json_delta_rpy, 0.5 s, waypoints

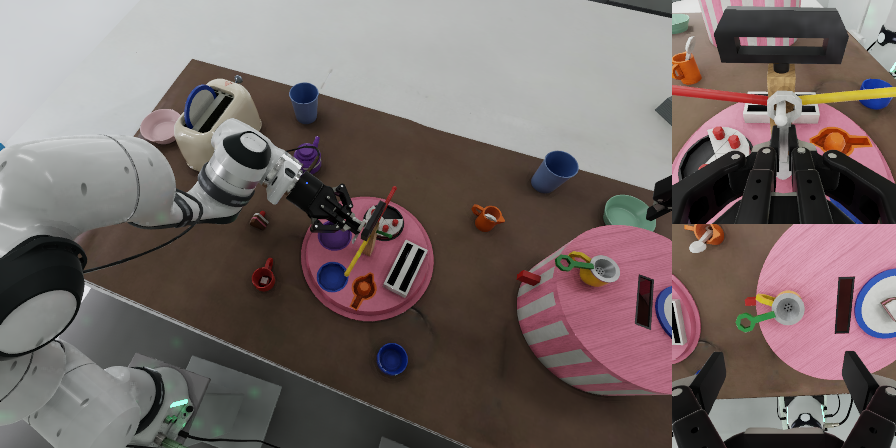R 532 -380 387, 4 3 -100, -9 -100 -3, 88. L 485 84 129, -13 -90 -41, -99 13 2, 10. Camera 151 -4 859, 40 16 -90, 36 -93 -1

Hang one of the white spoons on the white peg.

{"right": {"position": {"x": 0.0, "y": 0.1, "z": 0.0}}, "left": {"position": {"x": 1.3, "y": -2.8, "z": -1.6}, "rotation": {"roll": 0.7, "pitch": -0.9, "yaw": -0.1}, "grip": 0.00}}
